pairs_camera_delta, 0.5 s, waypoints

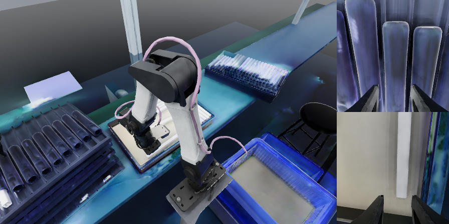R -79 151 788, 6 49 87, 65 64 -40, 29. L -535 142 564, -1 68 73, 67 -54 51, 33. Camera 755, 1 -68 -73

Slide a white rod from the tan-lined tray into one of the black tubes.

R: position x=+1 y=+8 z=+4 rotation rx=+0.2 ry=+2.3 rz=+1.1 grip=-1 | L: grip=-1
